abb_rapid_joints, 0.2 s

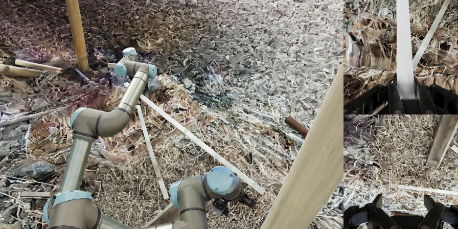R joints 44 -128 110 -96 -70 -41, 373 -259 413, 50 -1 -86, 0 100 -1, 88. L joints 114 -36 29 -78 -102 -62, 703 603 179, 0 -23 -97, -100 4 -1, 33. Camera -211 -458 1352, 54 48 -69, 66 -75 0
T_ROB_R: MoveAbsJ [44.1,-127.9,110.2,-95.6,-69.7,-41.2], vmax, fine, tool0;
T_ROB_R: g_MoveTo 87.6;
T_ROB_L: MoveAbsJ [113.9,-36.4,28.9,-77.7,-102.1,-61.9], vmax, fine, tool0;
T_ROB_L: g_MoveTo 33.4;

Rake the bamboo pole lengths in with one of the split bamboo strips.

T_ROB_L: MoveAbsJ [118.2,-38.7,27.3,-68.3,-110.9,-59.3], vmax, fine, tool0;
T_ROB_L: g_MoveTo 0.4;
